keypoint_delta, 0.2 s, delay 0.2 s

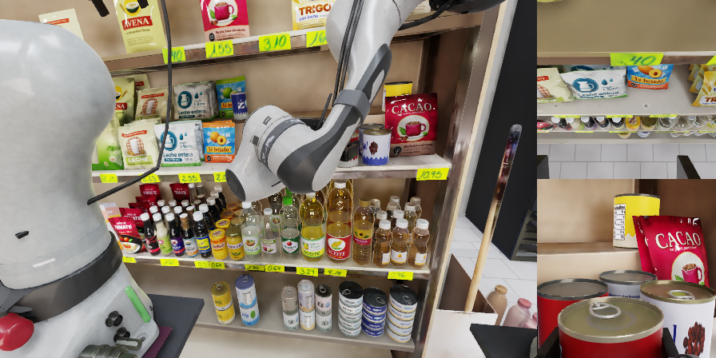R 187 182 639, 77 0 64, 64 -2 -77, 67. L -272 -146 579, 9 89 45, 98 -1 -19, 88. Camera 242, -4 38 92, 100 10 0

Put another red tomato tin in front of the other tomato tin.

R502498495526497470475501531 L500500500505500499496500501
